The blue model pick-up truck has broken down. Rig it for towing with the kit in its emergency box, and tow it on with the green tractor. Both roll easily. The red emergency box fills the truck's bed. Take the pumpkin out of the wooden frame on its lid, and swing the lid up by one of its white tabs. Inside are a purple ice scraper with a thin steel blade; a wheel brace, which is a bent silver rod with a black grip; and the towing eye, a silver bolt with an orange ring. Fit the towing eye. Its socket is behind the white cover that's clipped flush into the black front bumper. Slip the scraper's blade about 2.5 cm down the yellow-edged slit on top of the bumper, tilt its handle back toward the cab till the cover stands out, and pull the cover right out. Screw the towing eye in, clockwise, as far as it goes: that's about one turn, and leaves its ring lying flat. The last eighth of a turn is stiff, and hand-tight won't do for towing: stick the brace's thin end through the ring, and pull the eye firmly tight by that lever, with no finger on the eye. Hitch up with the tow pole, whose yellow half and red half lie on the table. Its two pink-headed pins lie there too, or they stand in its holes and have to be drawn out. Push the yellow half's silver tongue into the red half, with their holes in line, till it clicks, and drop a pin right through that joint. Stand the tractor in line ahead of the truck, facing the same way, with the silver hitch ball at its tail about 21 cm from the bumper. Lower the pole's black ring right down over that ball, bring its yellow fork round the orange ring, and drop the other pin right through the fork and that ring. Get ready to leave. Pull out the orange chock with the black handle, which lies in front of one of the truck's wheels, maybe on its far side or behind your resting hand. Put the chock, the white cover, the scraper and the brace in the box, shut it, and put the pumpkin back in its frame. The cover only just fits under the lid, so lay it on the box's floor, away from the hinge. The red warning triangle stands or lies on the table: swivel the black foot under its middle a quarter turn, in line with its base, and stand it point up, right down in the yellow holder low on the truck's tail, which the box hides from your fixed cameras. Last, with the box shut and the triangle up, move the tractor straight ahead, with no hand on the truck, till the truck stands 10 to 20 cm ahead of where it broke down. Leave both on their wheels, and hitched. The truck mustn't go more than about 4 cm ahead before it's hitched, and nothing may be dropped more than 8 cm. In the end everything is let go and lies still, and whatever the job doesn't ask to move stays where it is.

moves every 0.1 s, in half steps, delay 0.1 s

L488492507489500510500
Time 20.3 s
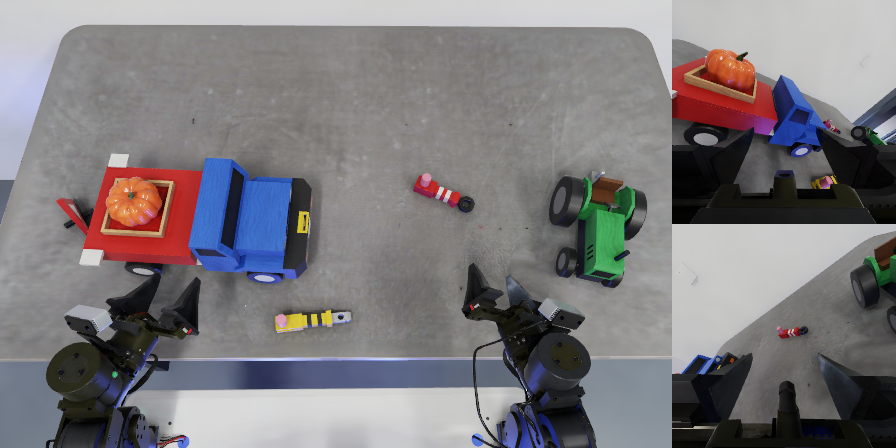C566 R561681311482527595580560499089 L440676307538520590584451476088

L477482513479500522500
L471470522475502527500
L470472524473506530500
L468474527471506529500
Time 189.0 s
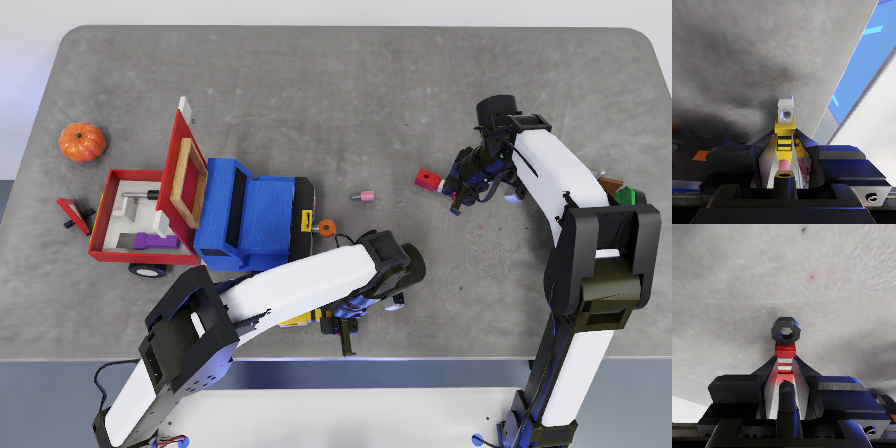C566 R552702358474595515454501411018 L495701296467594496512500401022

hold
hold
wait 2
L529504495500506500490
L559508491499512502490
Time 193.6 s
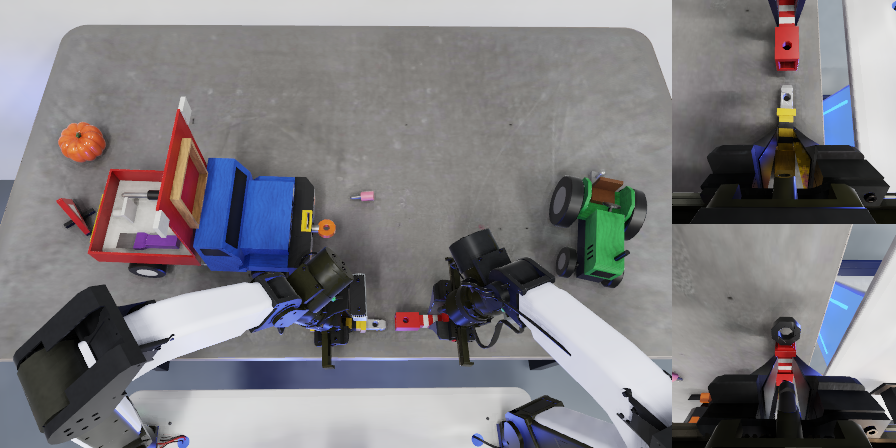C566 R540702294470595499500499400018 L508708294545589500501500400020

R502510501 L504496498
R502518501 L503498499
R501520503
R499512504
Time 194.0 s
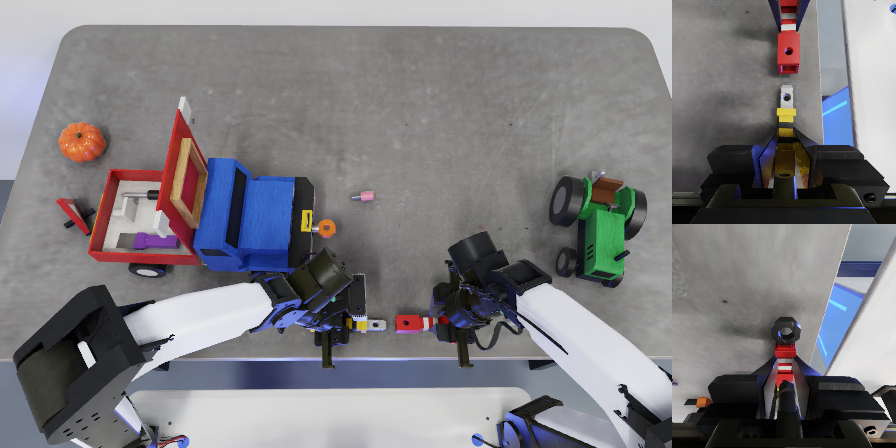C566 R540704293471596498500498400018 L508708294545589500501499400020

R499510504
R499512504
R499516504
R499516504
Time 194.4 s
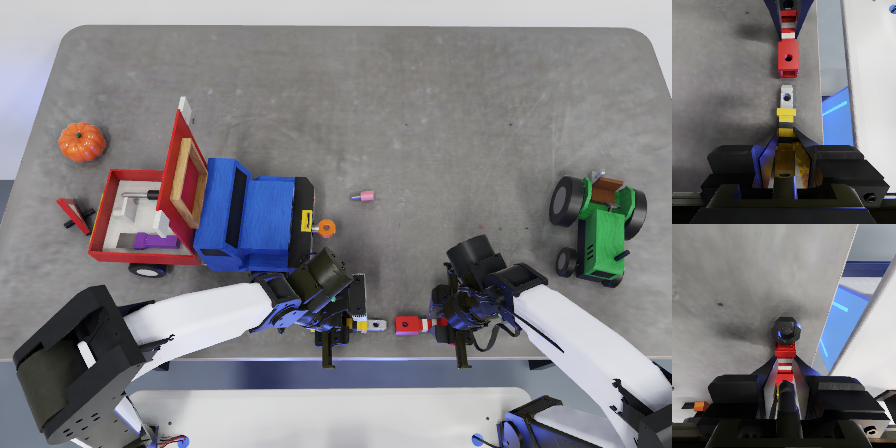C566 R540707293470596498500498400018 L508708294546589500501499400020

R499510504
R499504504
R499502504
R501502503
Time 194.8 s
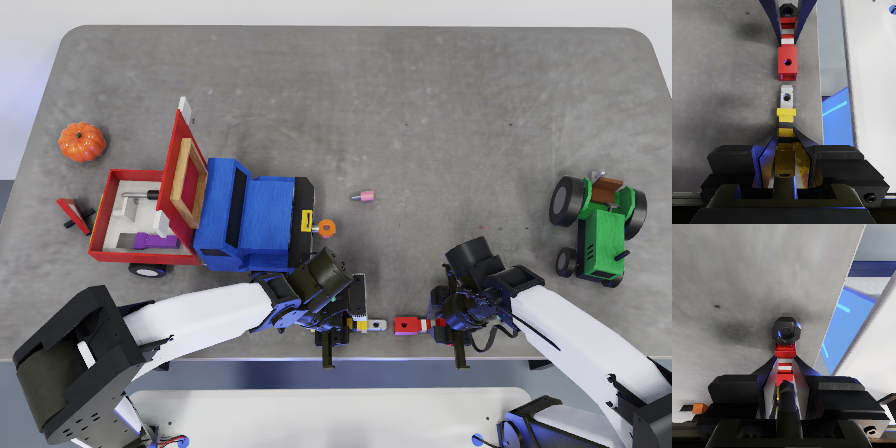C566 R540708293470595499500499400018 L508708294546589500501499400020

hold
hold
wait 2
R502504501 L506500499500498500490
R502506501 L512500496500494500490
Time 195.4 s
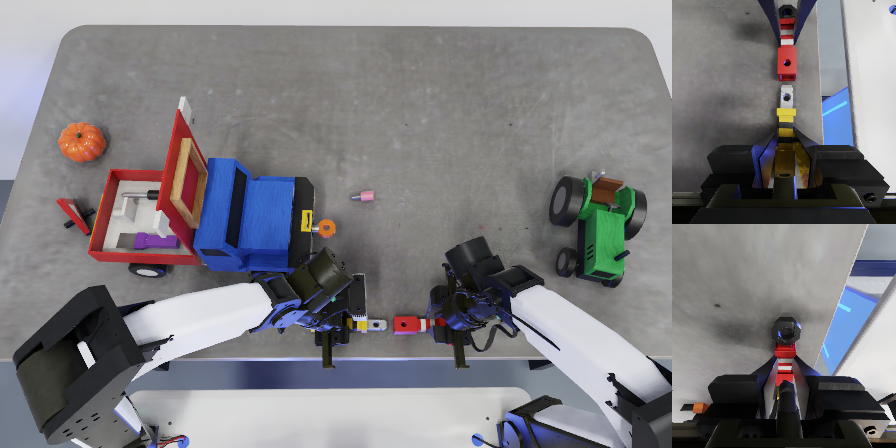C566 R539708293470595499500499400018 L508708294546589500502499400020

R502506501 L514502497500492500490
R503506499 L508502503
R502506501 L503502507
R502506501 L501502506
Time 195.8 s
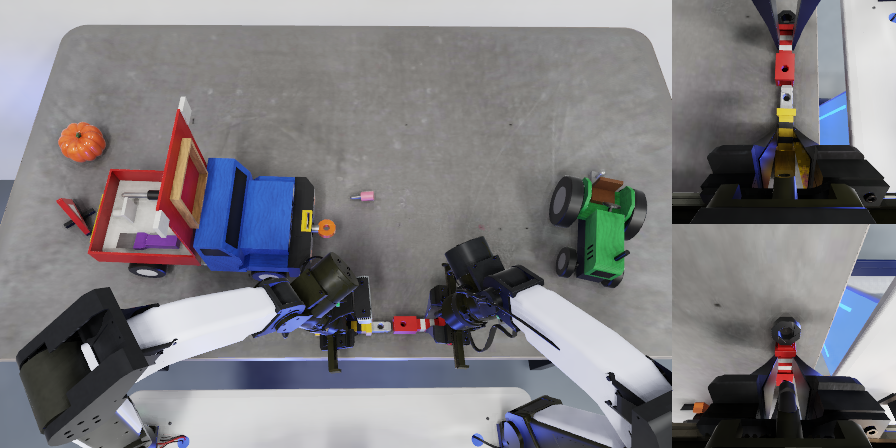C566 R539708293469595499500499400018 L510708293546589501504499400020

R503506502 L499502504
R503506502 L499502504
R502506501 L499502504
R502506501 L499502504
R502506501
R502506501
R502506501
R503506502
R503506502
R502506501
R502504501 L500500500
R502506501 L502500501
R502506501
